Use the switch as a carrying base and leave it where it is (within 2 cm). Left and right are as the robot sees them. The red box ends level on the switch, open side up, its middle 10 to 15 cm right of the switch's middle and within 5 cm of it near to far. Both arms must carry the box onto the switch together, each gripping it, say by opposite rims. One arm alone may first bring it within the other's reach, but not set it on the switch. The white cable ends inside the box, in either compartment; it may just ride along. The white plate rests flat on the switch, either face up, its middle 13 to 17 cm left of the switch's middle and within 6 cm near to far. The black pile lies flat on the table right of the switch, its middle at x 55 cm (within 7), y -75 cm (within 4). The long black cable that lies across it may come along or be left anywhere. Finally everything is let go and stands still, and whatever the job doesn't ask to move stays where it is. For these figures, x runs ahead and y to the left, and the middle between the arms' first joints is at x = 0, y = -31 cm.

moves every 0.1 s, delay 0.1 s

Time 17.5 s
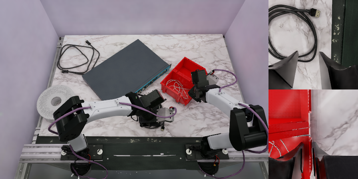C561 R586729370526581553574518435016 L523724327547588498490503401042

R505507490494500496490 L535473590506457482500
R505507490494500496490 L537480590504458483500
R505507490494500496490 L536482590504458483500
R506507490494500496490 L534480588504458483500
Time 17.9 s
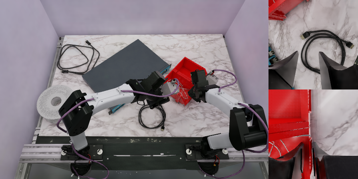C561 R586729370526581553574518435016 L535714354558577526531508405042

R506507490494500496490 L533478588505459483500
R506507490494500496490 L529480578505464484500
R506507489494500496490 L525483570504468487500
R506507490494499496490 L518487553503476490500
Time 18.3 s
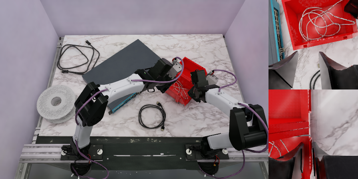C561 R586729370526581553574519435016 L546711377557568546561504421042

R506507489494499496490 L514488541503482492500
R506507490494500496490 L506491526502488495500
R506507489494500496490 L501492518502491497500
R506507490494500496490 L499493514502493497500
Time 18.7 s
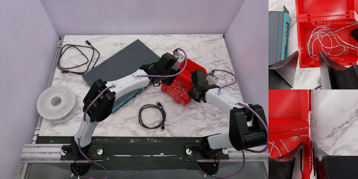C561 R586729370526581553574519435016 L551709386554564554570501429042

R506507490494499496490 L498494513502493498500
R506507489494500496490 L498495512502494498500
R506507489494500496490 L498495512502494498500
R506507490494500496490 L498495512502494498500
R506507490494500496490 L498495512502494498500
R506507489494500496490 L498495512502494498500
R506507489494499496490 L498495512502494498500
R506507490494500496490 L498495512502494498500
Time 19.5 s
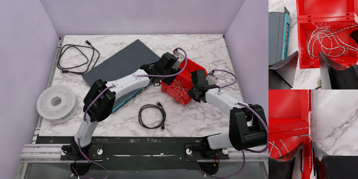C561 R586729370526581553574518435016 L551709386554564555571500430042

R506507489494500496490 L499495511502495498500
R506507490494499496490 L500495509501496499500
R506507490494500496490 L501496505
R506507490494499496490 L502497502
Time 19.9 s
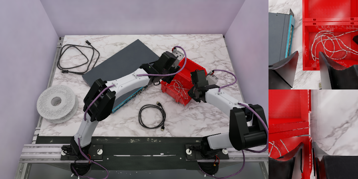C561 R586729370526581553574518435016 L551708389552562558574500433042

R506507489494500496490
R506507490494499496490
R506507490494499496490
R506507490494500496490
R506507490494500496490 L500502499
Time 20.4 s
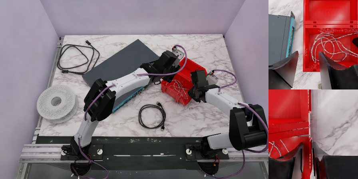C561 R586729370526581553574518435016 L551707390552562559575500433042

R506507490494500496490 L499502498
R506507490494500496490 L499503498
R506507489494499496490 L499502498
R506507490494499496490 L499502498
R505506490495500497490 L499502498
R505506490495500497490 L499502498
R505506490495500497490 L499513502497501503500
R505506490495500497490 L498523507495501505500
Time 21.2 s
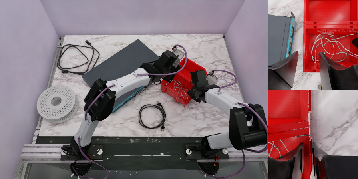C561 R586730370526581552573518435016 L551707390552562559575500433042

R505506490495500497490 L502531513495501505500
R505506490495500497490 L503536517495500504500
R505505491495500497490 L506535515497501502500
R505505492496499497490 L509531512
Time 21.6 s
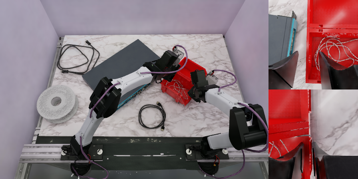C561 R586730370527581552573518435016 L552716395548565558576501435042

R505504492496499497490 L509525507
R505504492496499497490 L510519506500503499500
R505504492496499497490 L508509504500503498500
R505504492496499497490 L506502502500502498500
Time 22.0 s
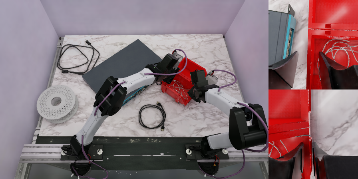C561 R586730370527581552573518435016 L553726397546568557577502436042

R505504492496499497490 L505498501501502498460
R504504492496499497490 L505496501501503498460
R504504492496499497490 L504496501501503498471
R503502495 L498497505503501501494
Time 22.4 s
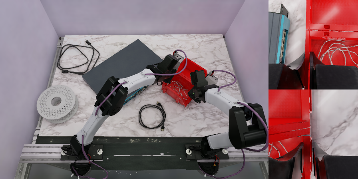C561 R586731369528582550574516434016 L555727396549569554575497434007

R502500497 L496497506504500502495
R502500497 L496497507504500502495
R502501494498499499490 L494499505503501503495
R502502492496500499490 L492501503502501504495
R500490492497500500490 L487490499500501505495
R498478493497500502490 L482478495499501507495
R497465491497500501490 L478463492499501508495
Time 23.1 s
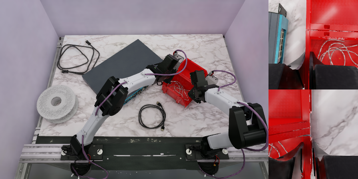C561 R587731369528582550574515434016 L555727395550569553575497434006

R498455491497500501490 L475448491500500508495
R496446497501501501490 L474434494503501507495
R495441503504502502490 L474423497506501506495
R488445508507503502490 L471425502508501504495
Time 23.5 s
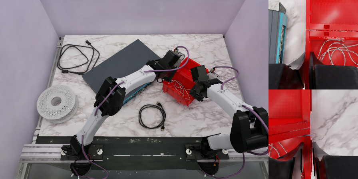C561 R586723366529585544574510434016 L555720392549572549575493434006

R482450513510504502490 L468430506510501502495
R477459517511503503490 L468438510511501500495
R476465521512502503490 L471443513512501498495
R482479517510502504490 L480469514509501499495
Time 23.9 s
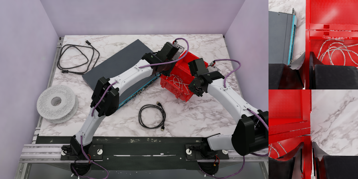C561 R582711367528584546575511434016 L550707393548572550575496434006

R487490511508501504490 L487494514506500500495
R492494508507501504490 L492499510505501500495
R493493508507501504490 L493497510506500500495
R492491509507500505490 L491494510506500501495
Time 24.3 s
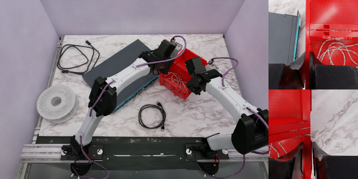C561 R579708368530583548574511434016 L548704395550570551575496433006

R491490510507500505490 L490491510506499501495
R490490510507500506490 L489491510506499502495
R490490510507500506490 L489491510506499502495
R490490510507500506490 L489491510506499502495
R490490510507500506490 L489491510506499502495
R490490510507500506490 L489491510506499502495
R491490509507500505490 L490491510506499502495
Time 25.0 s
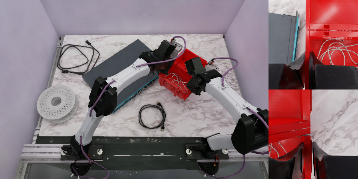C561 R580709368530582548574511434016 L548705395550570551574496433006

R491490508506500505490 L490492509506499502495
R492491507506500505490 L491492508505499502495
R494492505505500504490 L493494507504499502495
R495492505504500504490 L493494506504499502495
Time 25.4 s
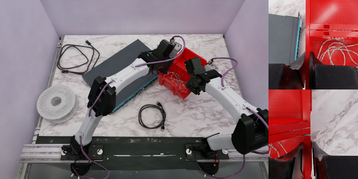C561 R579708369530582549574513434016 L548704396551569552574497433006

R495492505504500504490 L493495506504499502495
R495492504504500504490 L493495506503499502495
R495492504504500504490 L493495506503498502495
R495492504504500504490 L493495505503498502495
R495492504504500504490 L493495505503498502495
R495492504504500504490 L493495505503498502495
R495492504504500504490 L493495505503498502495
R495492504504500504490 L493495505503498502495
R495493504504500503490 L493495505503498502495
R496495504503500503490 L494498505502498502495
R497498503 L495501504
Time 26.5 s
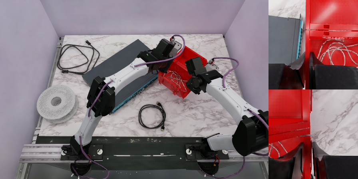C561 R578707370528581551574516434016 L547702396551568553574498432006

R498499502 L496504503
R498500501 L497504503
R498500501 L497504503
R498499501 L497504503
R498500501 L497504503
R498500501 L497504503
R498500501 L497504503
R498500501 L497504503
R498500501 L497504503
R498499501 L497504503
R490500506 L490502507501498500495
R483500511 L483500511502498499495
R467501518501498500490 L466501516502497499495
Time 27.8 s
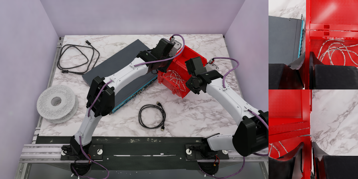C561 R577706370527581552573518434016 L546702397550567554574499433006

R456502525500496499490 L453502521502496499495
R450503529500495499490 L445503524502495499495
R449503529499494498490 L443504524502495499495
R451504527499494497490 L445505522502496498495
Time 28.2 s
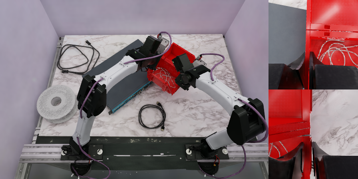C561 R562707377522581554577520439016 L530702402546568558578500438006

R452504526498494496490 L446505522502496498495
R453504526499495496490 L450505522502497498495
R455504527500495496490 L454503523503497498495
R465509523501497497490 L466511520504498497495
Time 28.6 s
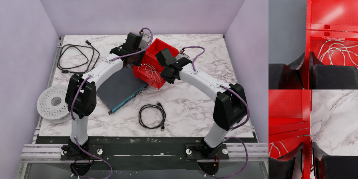C561 R547708385517581556581521445016 L513703408541568561583500444006

R473514519502498498490 L477518516504499497495
R485521511 L491525510503500497495
R492525509 L498528508503501498495
R499526504500501496490 L501530504501501499495
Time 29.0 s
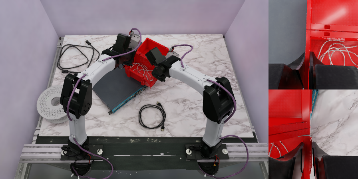C561 R536713391514581557583522449016 L501708412539567564586500448006

R504528498498501495490 L502533499498502500495
R505522497498501495490 L503527498498502501495
R505517498498501495490 L504522499498502501495
R506514498498501495490 L504519500498502500495
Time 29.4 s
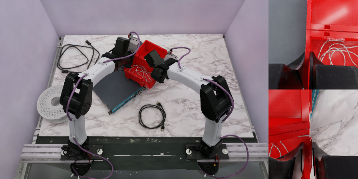C561 R535717391514581557583521449016 L500712412539566564586500449006

R506513498498501495490 L504518500498502500495
R506513498498501495490 L504518500498502500495
R506513498498501495490 L504517500498502500495
R506512498498501495490 L504517500498502501495
R506512498498501496490 L504517499498502501495
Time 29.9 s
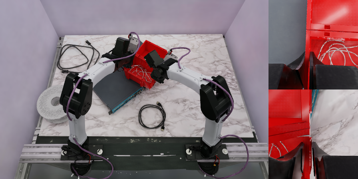C561 R535717392515581557583521449016 L500713413539566565586500449006

R506511498498501496490 L504516499498502501495
R506510498499500496490 L504515499498502500495
R506510498498500496490 L504515499498502500495
R506510498498500496490 L504514499498502501495
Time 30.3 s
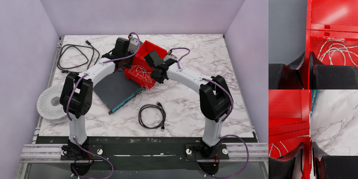C561 R535718392515581557583521448016 L500713413539566565586500449006

R506508498498500495490 L504514499498502501495
R506508498498500495490 L504513499498502500495
R506508498498500495490 L504514499498502500495
R506509498498500495490 L504513499498502500495
R506508498498500495490 L504513499498502501495
R506508498498500496490 L504513499498502501495
R506507498498500496490 L505513499498502500495
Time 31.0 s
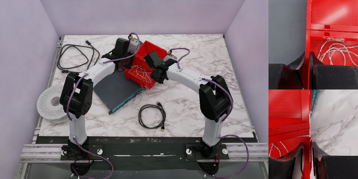C561 R535719392515581557583521449016 L500714413539566565586500449006

R506507498498500496490 L504512499498502500495
R506507498498500496490 L504512499498502500495
R506507498498500496490 L504512499498502501495
R506507498498500496490 L505512499498502501495
R506507498499500496490 L504512499498502500495
R506506498499501496490 L504511499498502500495
R505504498499500496490 L504510499
R506504498499501496490 L504510499
R505504499499500497490 L505510499
R505503499500500497490 L505509499
R505503499500500497490 L505509499
R505503499500500497490 L505509499
R506503498499500496490 L505509499
R506503498499500496490 L505509499
R506503498499500496490 L505508499
R505503499500500497490 L504509499
R505503499500500497490 L504508499
R505503499500500497490 L504508499
R506503498499500497490 L504508499
R506503498499500496490 L504508499
R506503498499500496490 L504508499
R504501499499500497525 L502505498498502500535
R502500499499501497525 L501502498497502501535
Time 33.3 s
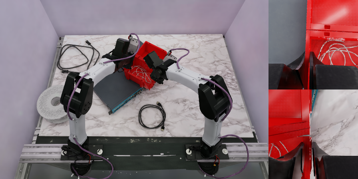C561 R535719392515581557583521448016 L500715413538566564586501448008

R504501497498500496523 L500502496496502500530
R500501498 L507496490495503497500
R502491492497500498500 L510485481493504496500
R507482484494500496500 L506479475490504497500
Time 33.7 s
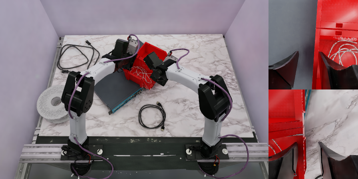C561 R537720390519581555584516447039 L496718415534568565586505450040

R511460476494500496500 L503460469489503498500
R515442470493500495500 L500440467490502497500
R511423471497497498500 L485430461491496497509
R506408472501494501500 L470425457493490497509
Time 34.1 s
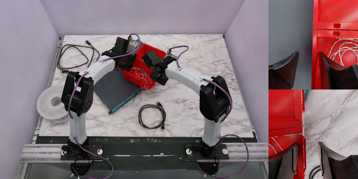C561 R537715387521583552585511448040 L495717411532574559586504448041

R499424472503478501500 L452438449491485497519
R489446474505463500500 L442455444488481497513
R487475467502454497500 L441474438485481497522
R485493462498450496500 L444492430481481498514
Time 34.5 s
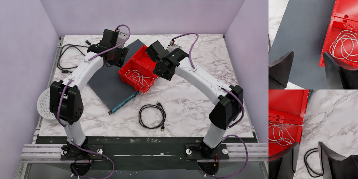C561 R538691380515581557591512460040 L480699405522575562591507459061

R483499459497449496500 L449500431480482497522
R481498459497449498500 L451500435482482496513
R478497459499449500505 L452500440488483493509
R476497459500449501505 L453502442493483491500
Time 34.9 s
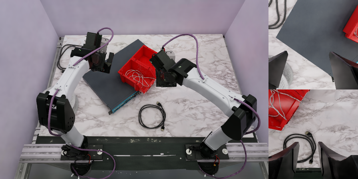C561 R538692367498584555600500503040 L458698392506583556597509477086

R473501460502448504500 L454506441496484490500
R470503461503447508500 L456509443497485490500
R471505462504447511500 L460511448498486490500
R471505462505447514500 L463513453498488490500
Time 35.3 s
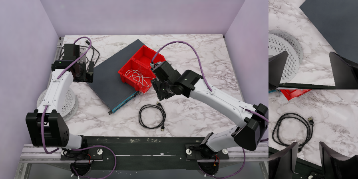C561 R535695352476586545586497552044 L433702375491586551600510502086

R471507460506447516500 L473512460499490490500
R472509458506447516500 L481510466500492489500
R473512458505448516500 L494506475501495489500
R474513458504450515500 L503503482502498489500
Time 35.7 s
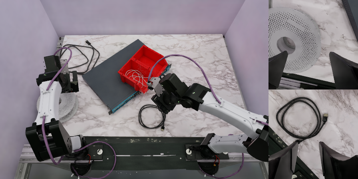C561 R534702340455584530555500584044 L415708362481587545598511519086

R477512462503456514500 L513499490503500489500
R479511465502462513500 L520498494503502489500
R482505473501472512500 L524496497504503489500
R484502480500480511500 L525496498504503489500
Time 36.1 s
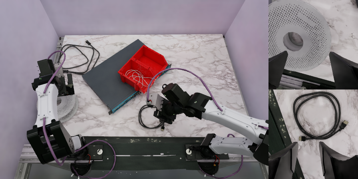C561 R533710329445582511521501598044 L411709359480588544597511523086

R484496487499487511500 L525496498503503489500
R484493491499491510500 L524496498503503489500
R483491493499493510500 L524496498503503489500
R484491494499494510500 L524496498503503489500
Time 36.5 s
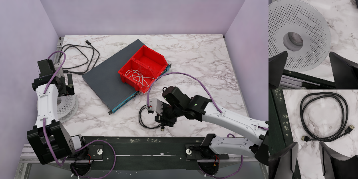C561 R533712326443582506512501599044 L411709359480588544597511523086

R484491494499494510500 L524496498503503489500
R485491495498495510500 L524496498503503489500
R485492494498495510500 L523496498503503489500
R485492494498495509500 L520498497501502490500
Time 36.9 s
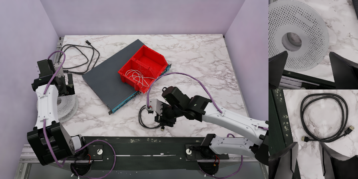C561 R532711326443582506511500599044 L412708359481587545597509522086

R485492494498495509500 L515501497500501492500
R486492494498495509500 L512503497499500493500
R486492494498495509500 L511502498499500494500
R486492494498495509500 L510502498499500495500
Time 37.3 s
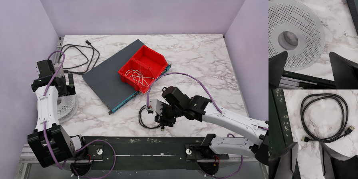C561 R532711326443582506511500599044 L414707359485587547597505522086

R486492494498495509500 L510502498499501495500
R486492494498495509500 L510502499500501495500
R487492495498495509500 L510502499500501495500
R490494495499496507500 L510502499500501495500
